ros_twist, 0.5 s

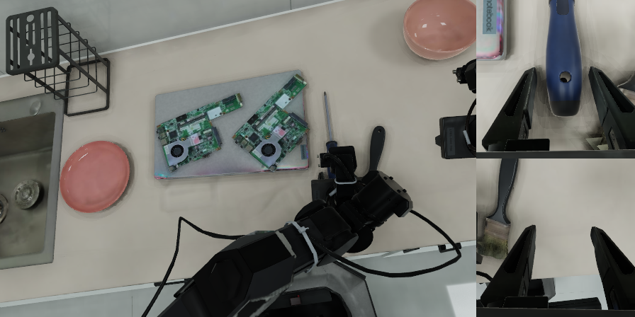R 316 -315 158, 37 -5 -93, -14 -99 0, 44. L 333 -139 20, 70 -9 -71, -14 -99 0, 46. Camera 143 -42 720, 36 12 -93, -15 -97 -18

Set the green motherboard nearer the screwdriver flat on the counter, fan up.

right_twist: {linear: {x: 0.000, y: 0.000, z: 0.000}, angular: {x: 0.00, y: 0.00, z: 0.00}}
right_gripper: {position: 0.044}
left_twist: {linear: {x: -0.004, y: 0.005, z: 0.032}, angular: {x: 0.00, y: 0.00, z: 0.00}}
left_gripper: {position: 0.046}
